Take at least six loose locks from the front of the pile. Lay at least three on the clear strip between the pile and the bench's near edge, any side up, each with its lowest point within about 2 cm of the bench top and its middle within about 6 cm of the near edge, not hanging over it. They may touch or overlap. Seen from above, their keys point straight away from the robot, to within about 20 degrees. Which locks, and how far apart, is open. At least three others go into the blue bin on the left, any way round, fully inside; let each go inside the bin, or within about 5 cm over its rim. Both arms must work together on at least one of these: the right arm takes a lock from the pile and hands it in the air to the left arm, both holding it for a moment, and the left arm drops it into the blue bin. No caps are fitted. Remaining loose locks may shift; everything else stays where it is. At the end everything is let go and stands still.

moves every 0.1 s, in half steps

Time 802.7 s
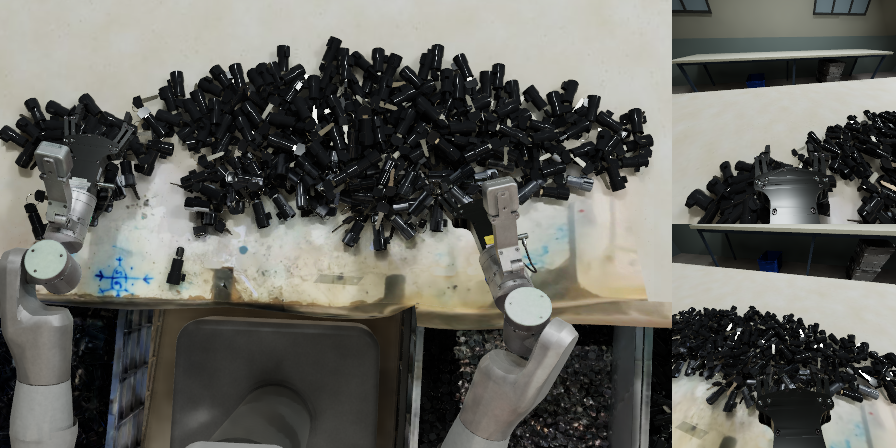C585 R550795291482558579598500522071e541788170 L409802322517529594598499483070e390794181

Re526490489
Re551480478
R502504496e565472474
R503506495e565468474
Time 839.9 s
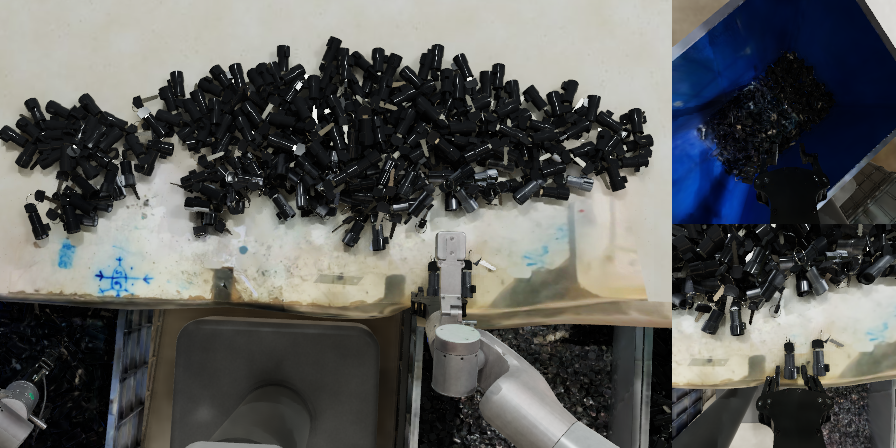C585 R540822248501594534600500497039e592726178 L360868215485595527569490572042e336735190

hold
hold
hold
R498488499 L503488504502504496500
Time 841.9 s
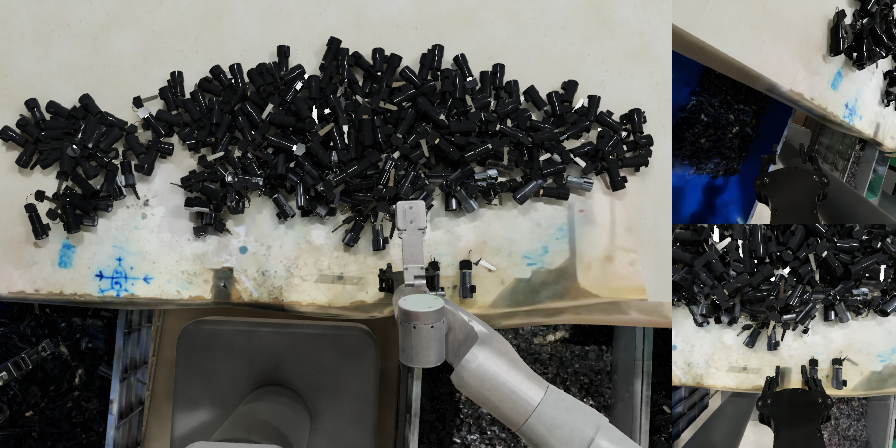C585 R526814259499594534600499505039e589738189 L375828226534586538581452533042e339705161

R479498518 L513452514507514488500
R484498516 L508462511505510491500
R484498516 L508464511504510493500
R485498515 L506468510506508494500e506482501
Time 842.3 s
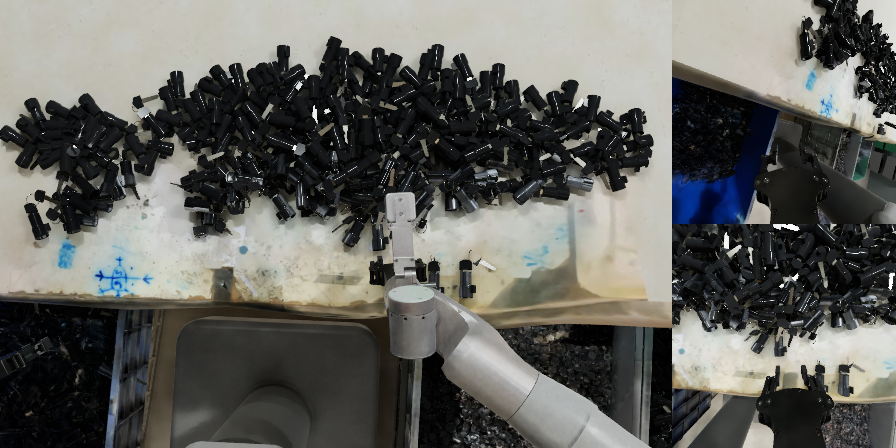C585 R522813262498594534600500506039e587741192 L378820228544581538580445525042e340702158

R487498511500498500500 L506474510505506496500e504482505
R491498509e497492519 L504482502502506496500
R493498508e500488516 L504486500
R496494511 L500490500499502497500
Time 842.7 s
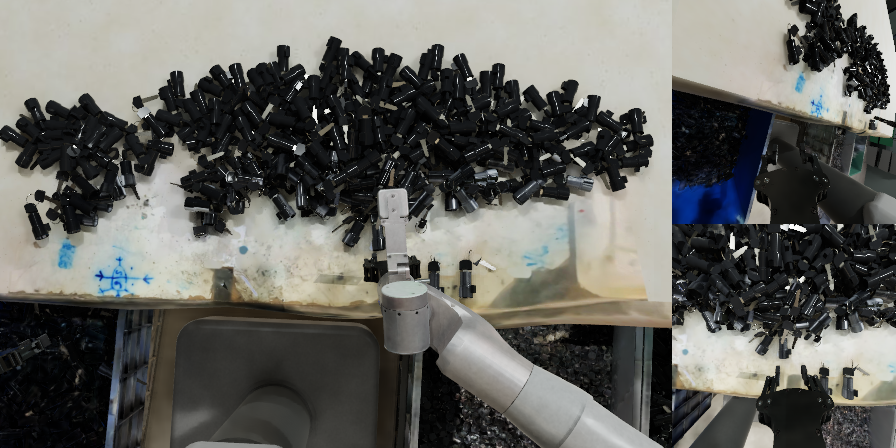C585 R521813263498594534600500507039e586742195 L379816229547580538580443521042e341700158

R493494512 L503490499500504496500
R490498510 L503488504
R490498510500498500500 L501488503501504498500
R490498510 L504488502
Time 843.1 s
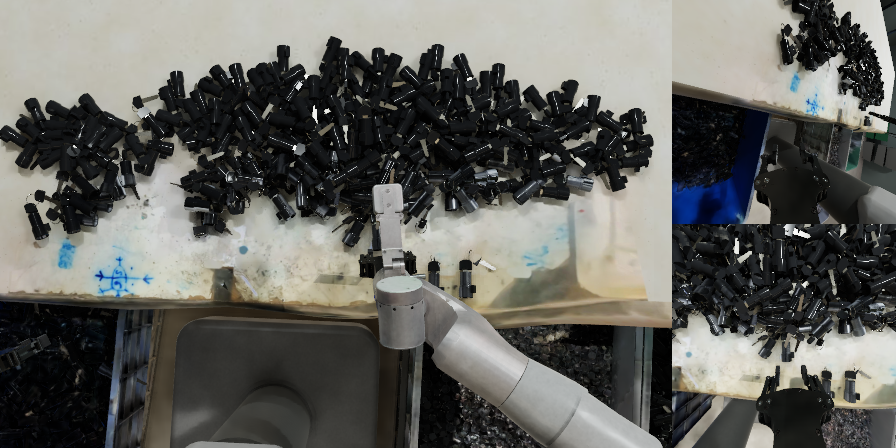C585 R519813265498594534600500507039e585742197 L379814230550578537579441518042e341699157

R494498506e499490513 L502492501
Re502488508
R504496505
R504496505
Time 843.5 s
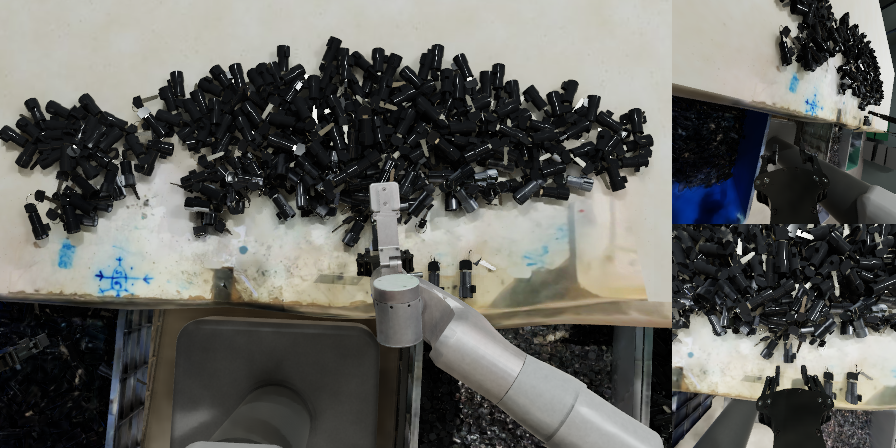C585 R518813265498594534600500508039e585742199 L379813230550578537579441518042e342699157

R503498504
R504498502
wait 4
R499514506
R500526512
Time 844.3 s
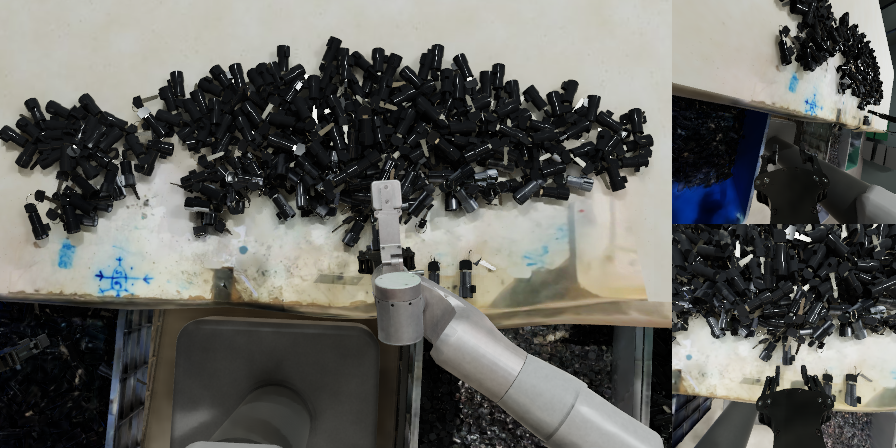C585 R518814266498594535600500507039e585742199 L380813230550578537579441518042e342699157

R500532509
R499520502
R497516501
R498516504
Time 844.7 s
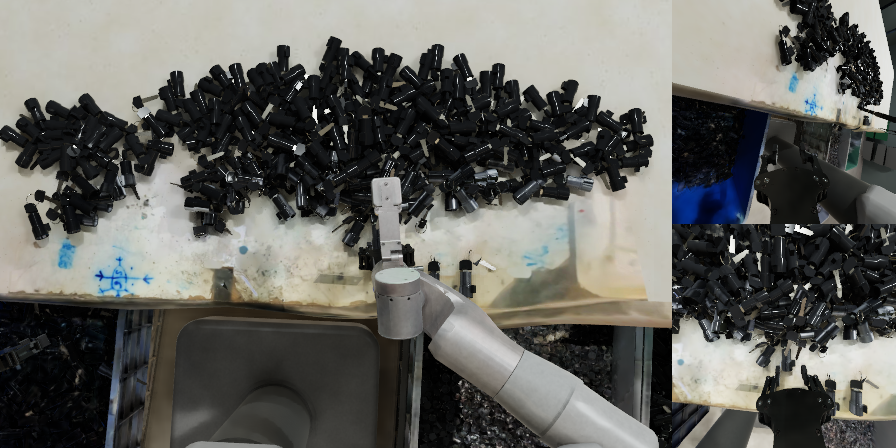C585 R519818268498594534600500507039e584743200 L380813230550578537579441518042e342699157

R496518503e497496510
R496516503e499494511
R500510509
R500510509
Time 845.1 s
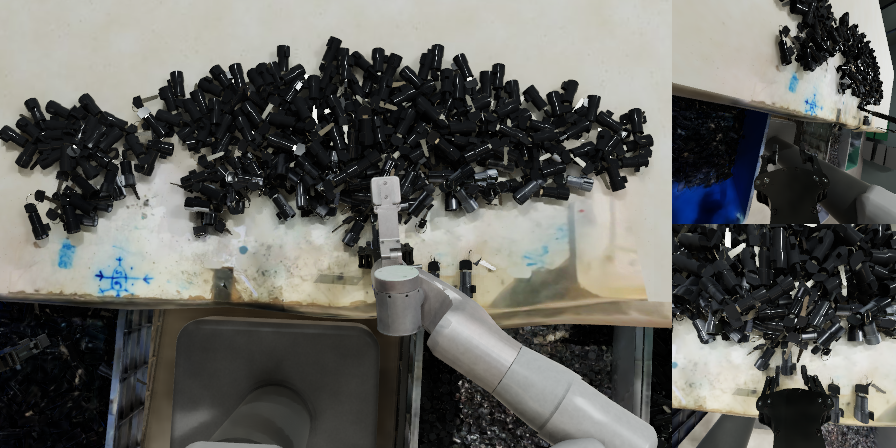C585 R519821268498594534600500507039e583743201 L380813230550578537579441518042e342699157

R497512505
R497508501
R498506499
R498504499
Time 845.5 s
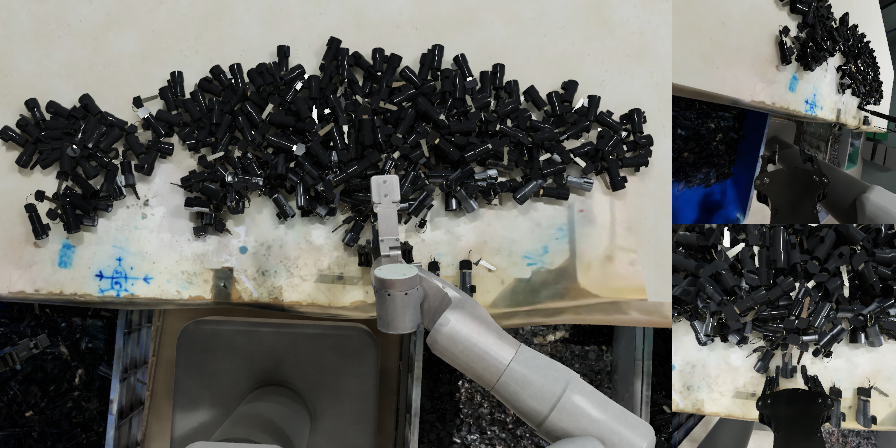C585 R518822269498594534600500507039e583743201 L380813230550578537579441518042e342699157

hold
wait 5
R500500500500500500461
R500500500500500500461
R500500500500500500472
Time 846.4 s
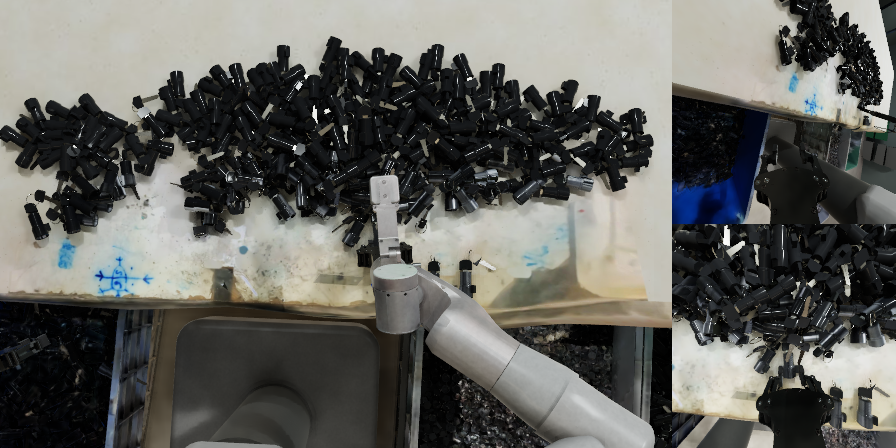C585 R518822269498594534600500507029e583743201 L380813230550578537579441518042e342699157

R500500500500500500472
R500500500500500500472
R501496487
R503494474
R505488466
R506484469
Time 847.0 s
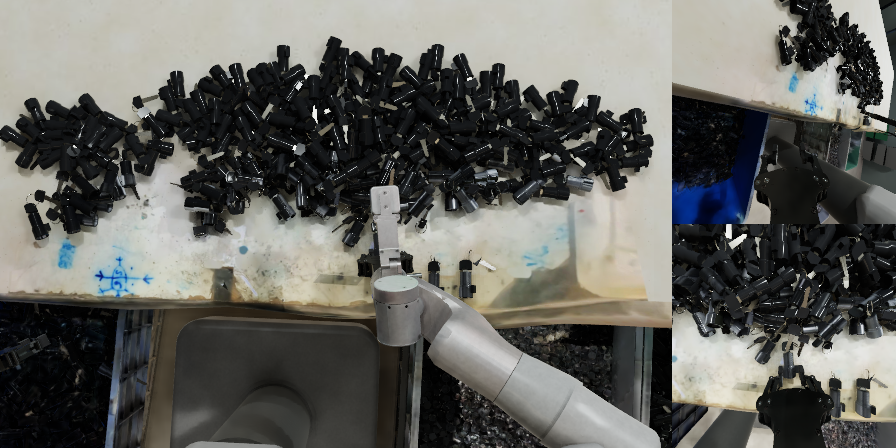C585 R518821264498594534600500508029e584742199 L380813230550578537579441518042e342699157

R504484472
R503486479
R502492488
R501482489
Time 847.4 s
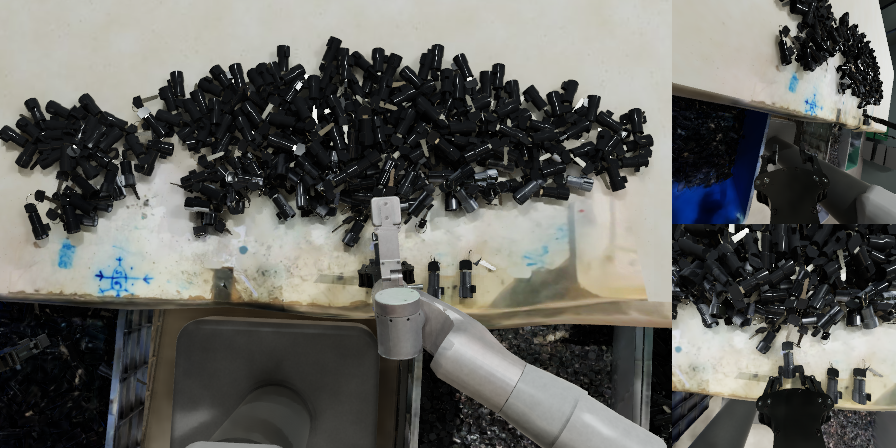C585 R519819260498594534600500508029e586740197 L380813230550578537579441518042e342699157

R503470486
R502476492
R503488499
R502496501
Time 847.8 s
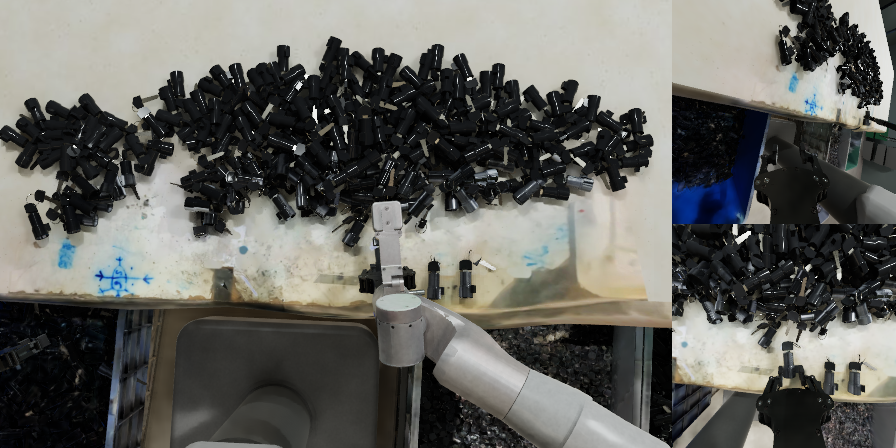C585 R519816258498594534600500508029e587739196 L380813230550578537579441518042e342699157

R501496503
R501496503
R501496503
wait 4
R485496503501500507490 L514496512500502496500
R469494506499500513490 L529492523500504491500
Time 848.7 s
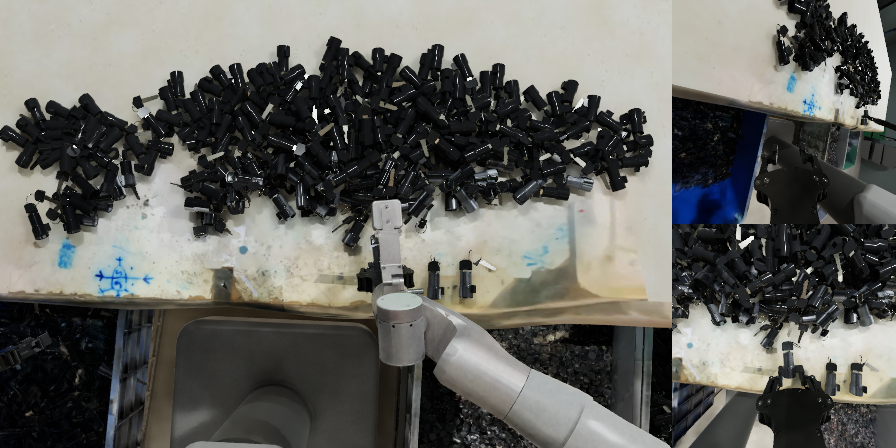C585 R517815259495594534600503507029e587739196 L382812231552577537578439518042e341700158

R452490508500502521490 L543486538501506489500
R440488513500502525490 L548484545502508488500
R444488510499502522490 L548484542504508489500
R440488510498502524490 L548486542501508489500
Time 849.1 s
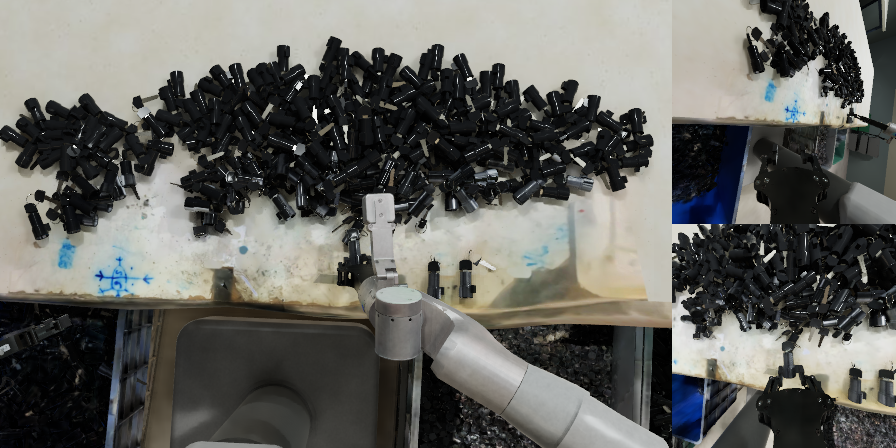C585 R506812261480592534598519506029e586740197 L391809239560572535573433514042e338705162

R430488512498502529490 L551484544500508488500
R444492510499502522490 L541486538503506490500
R445492509499502522490 L539488537503506490500
R433488509499502527490 L544488540501506489500
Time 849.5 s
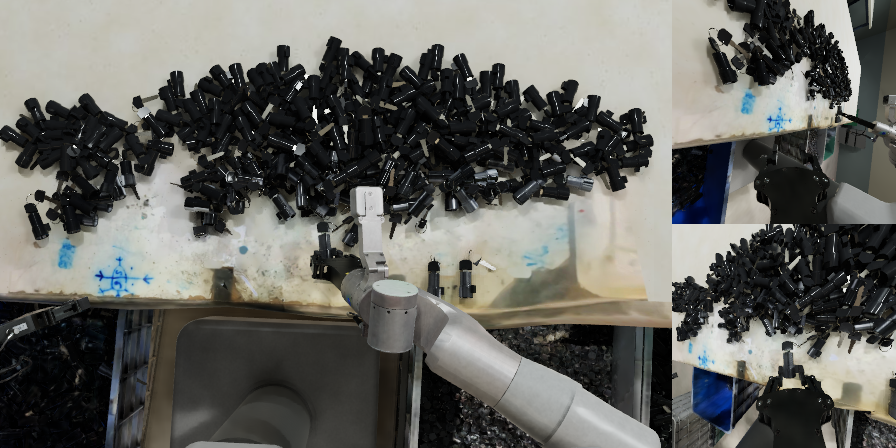C585 R494809264464587534593536504029e584743199 L400806246567567532568427510042e336711168

R448490508499502522490 L536488534502506492500
R445490509499502522490 L537488532500506491500
R435490510499502527490 L543486538501506489500
R447492505498500520490e484534505 L535490531502506492500
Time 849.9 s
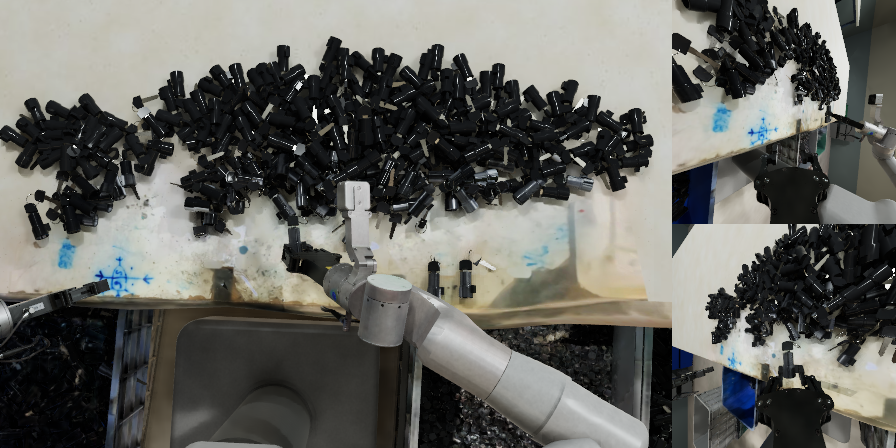C585 R482806266451580535586551503029e582747201 L408803253573562530563423507042e334717174

R449494506498502520490e481536501 L534490530500506491500
R433490509499502527490 L541488538500506491500
R451494505498500520490 L533490532501504494500
R452492508498502520490 L534490530502504492500
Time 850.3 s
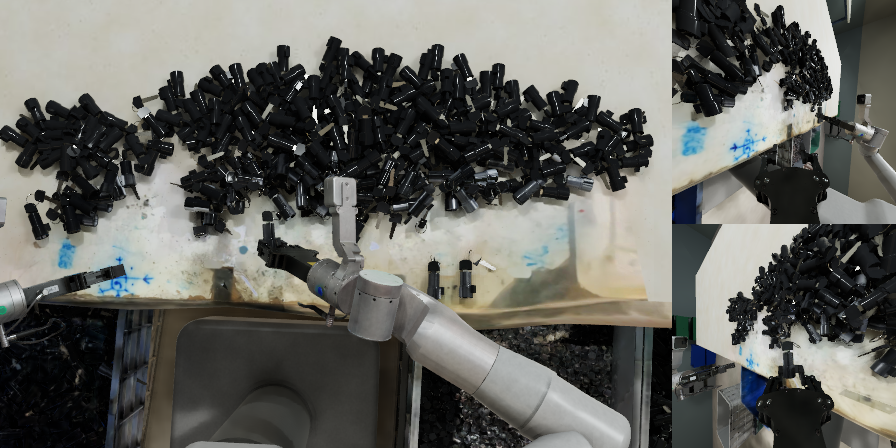C585 R472804268440572535577564502029e579752202 L415801259577557527559419505042e334723180

R437488511499502527490 L540488536501506489500
R452494504498500520490 L531490526501506494500
R454494504498502517490e475538500 L530490528501504494500
R439488512498502524490e466546500 L540488536501506489500
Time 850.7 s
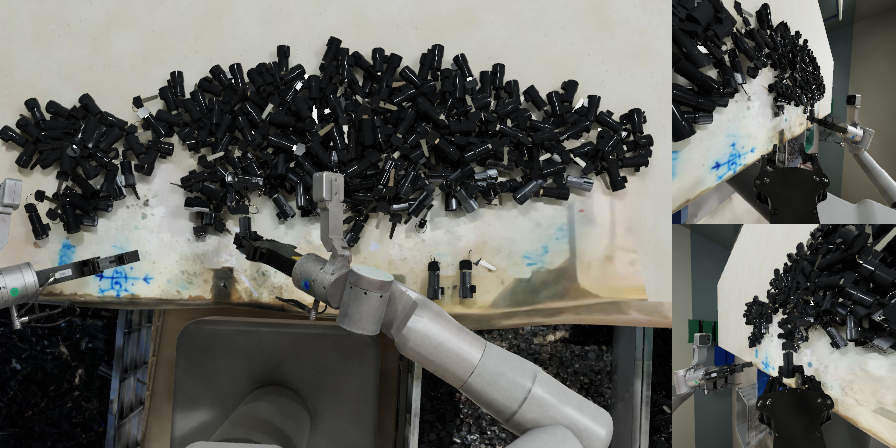C585 R462801270430562536567575501029e575758203 L422799264581553524554416502042e335728187

R424486509497502530490 L549486543502508488500
R433490509499502527490 L546484541501506489500
R457494504499500518490 L529490525499504493500
R470498501498500512490 L524492522501504494500
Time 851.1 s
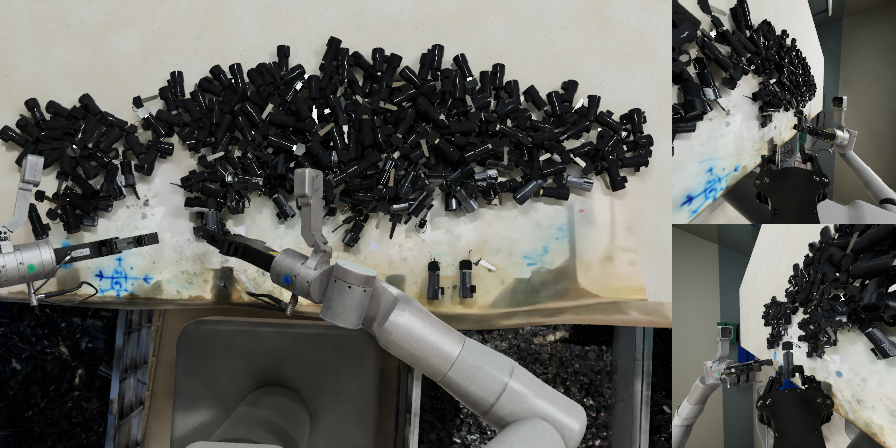C585 R451799272421550536554584500029e569764204 L430796271586547521548412500042e337733195

R470498504499502511490 L526494523501502494500
R470496504499502511490 L527490522501502494500
R475498500500500509490 L520494518500502496500
R484500500499500506490 L516496516500502496500e508524514
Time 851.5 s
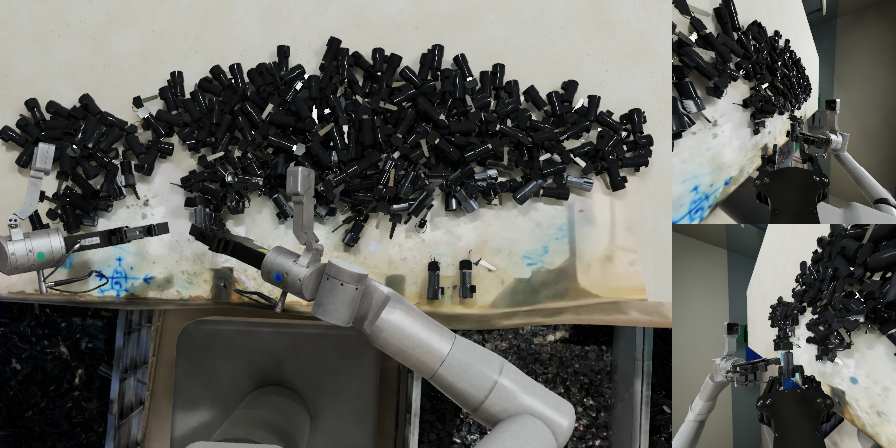C585 R446798273419545537548588499029e566767204 L434794274588543520544410499042e338736199

R489502499e489514494 L514498512e508522511
R492502498e490514492 L511502509499502497500
R492502498500500504490 L510502508
R491502500 L510498510
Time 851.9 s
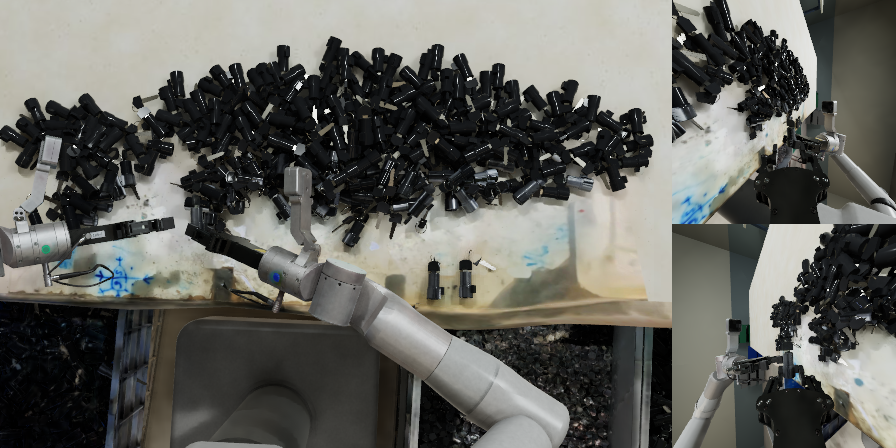C585 R445798273418543537546589499029e565768203 L437794276589542519543410499042e339739201

R493502501 L510496510501502498500
R494500499 L509498509
R496500500 L504500505
hold
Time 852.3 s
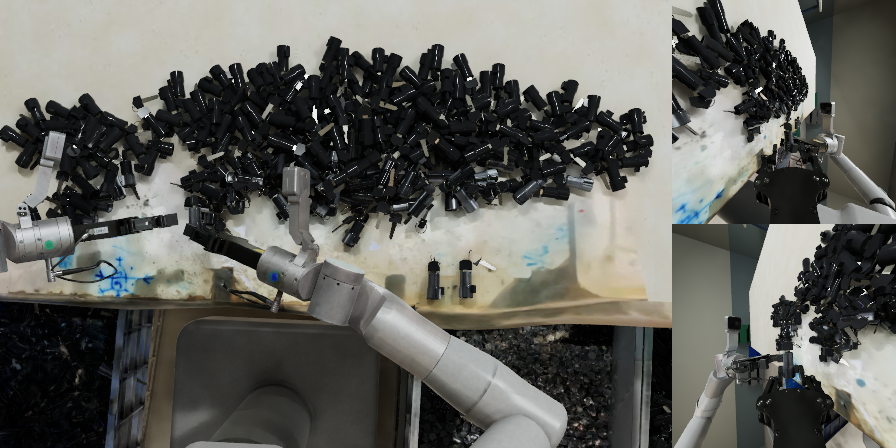C585 R444798273418543537546589499029e564769203 L438793277589541518542409498042e340740202

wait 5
L515506506
L526510510
L527512508
L516508504
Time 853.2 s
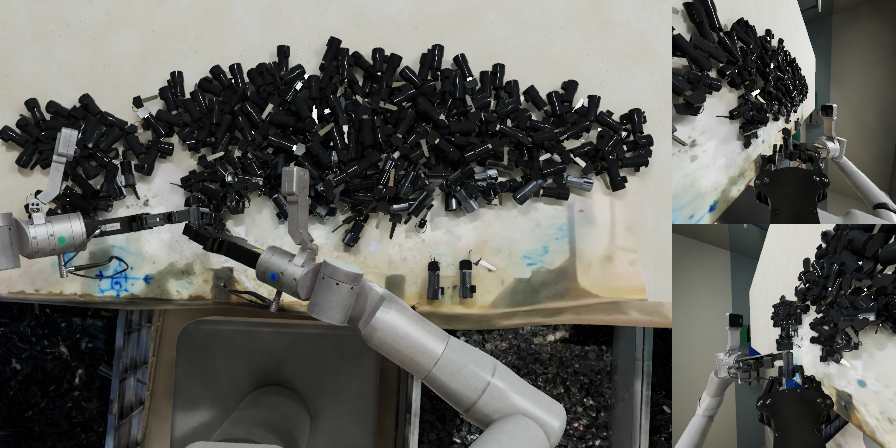C585 R444798273418543537546589499029e564769204 L442795279589541518542409497042e342742205

L512508502
L511508504
L514508503
L514508503
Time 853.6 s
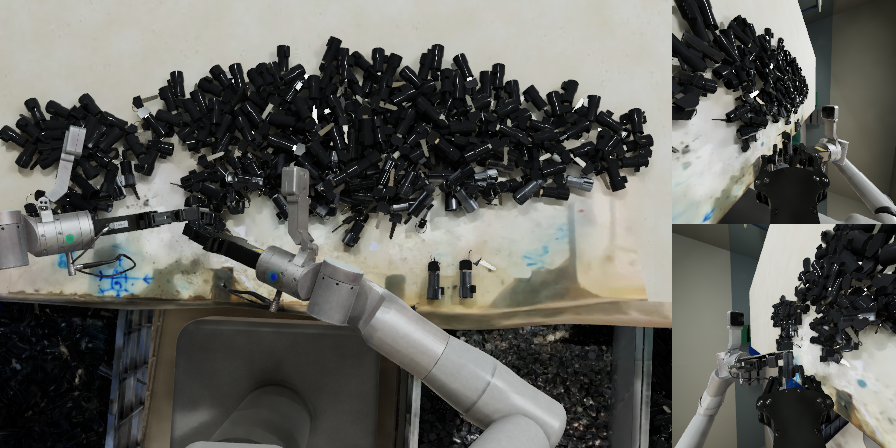C585 R444798273418543537546589499029e564769204 L445795280589541518542409497042e343744206

L512510502
L511510504
L508508502e506518501
L504506500e504514497
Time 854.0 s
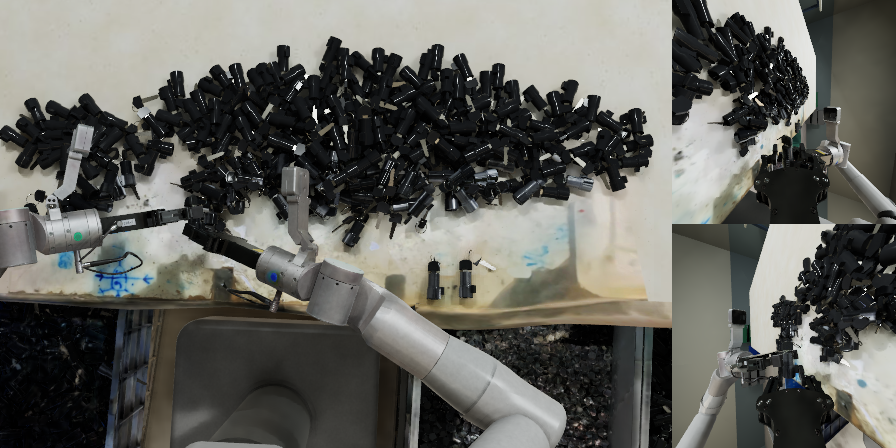C585 R444798273418543537546589499029e564769204 L447796280589541518542409497042e344746207

hold
hold
hold
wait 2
L500502500498500499460
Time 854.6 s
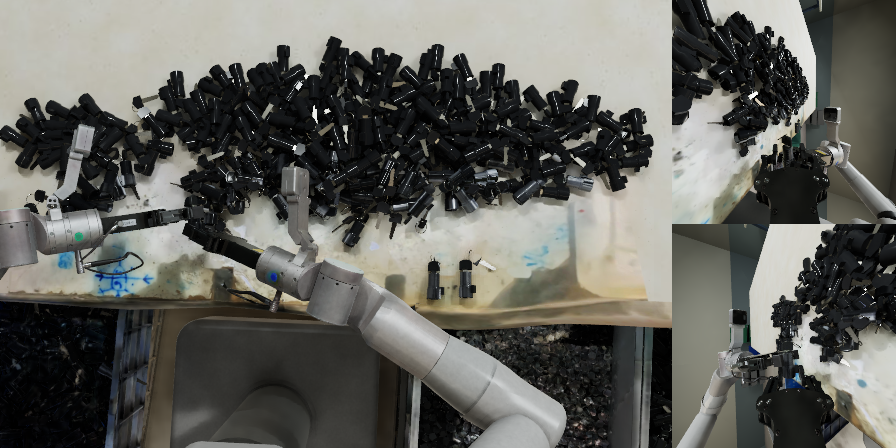C585 R444798273418543537546589499029e564769204 L447797280589541518542409498036e344746207

L500500500498500499460
L500500500500500500471
L501498498500500500482
L501498498500500500482
L501498498500500500482
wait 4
R500502500499500502514
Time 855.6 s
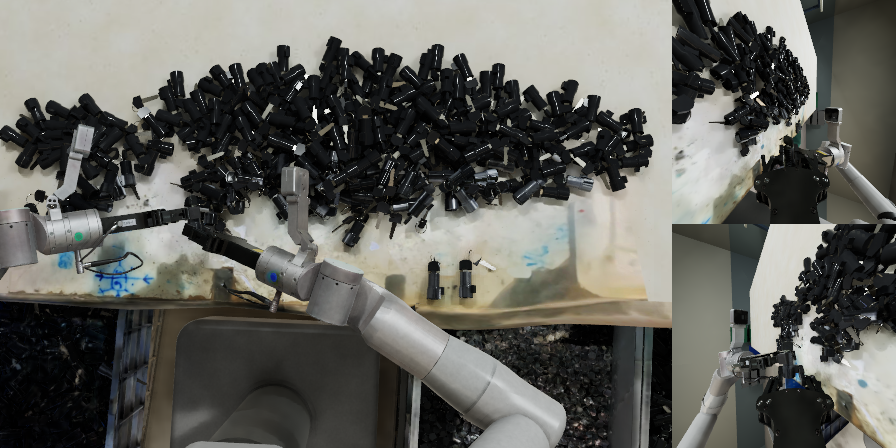C585 R444797273417543537546589499030e564769204 L447797280589541518542409498019e344746207

R500502500499500502514
R502502501500500500511
hold
hold
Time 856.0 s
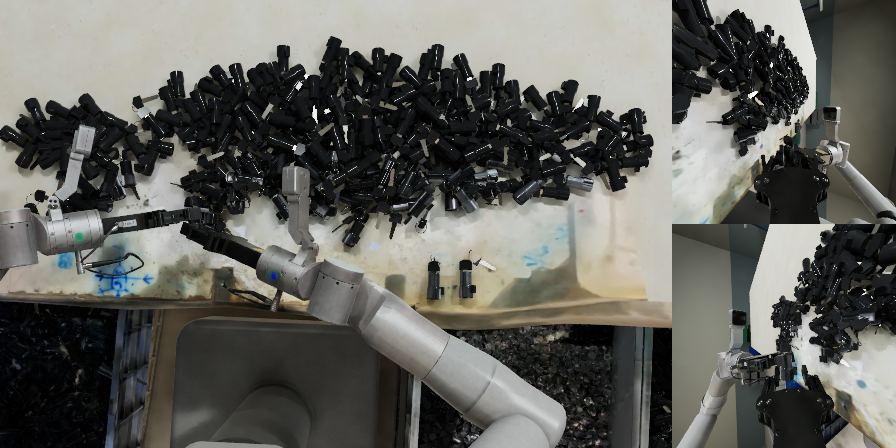C585 R444798273417543537546589499041e565769203 L447797280589541518542409498019e344746207

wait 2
R514492492 L487502499
R528486486 L473502494500498500490
R548490488498504492500 L455508487500494504490
R557496488495506484500 L446512477499492506490
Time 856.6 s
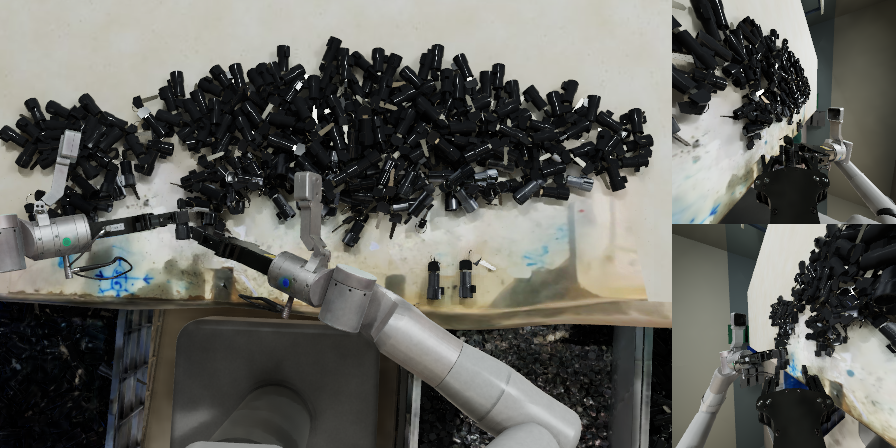C585 R451796270419546537549587497041e569766201 L441797278588542520543410499019e342743203

R554504493495508479500 L443512471499490506490
R548510499495510477500 L445512467498490508490
R543510501495510477500e506496494 L450514463498490508490
R541508500496508477500e503500495 L452514462498490508490
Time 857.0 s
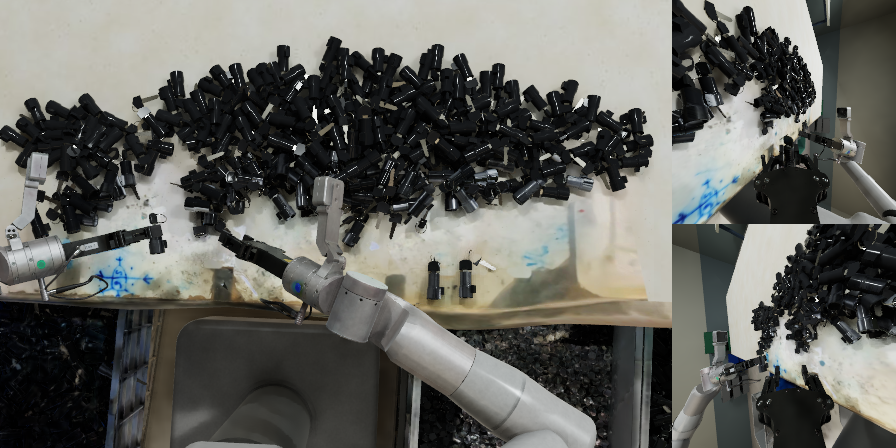C585 R461799269431561540563577490041e572763200 L430799273585546526547412503019e337736194

R539510499495508479500 L451516460498490508490
R539512499495508479500 L451514460498490508490
R538508501495508479500 L450514459497490510490
R537508500495508479500 L450514459497490510490
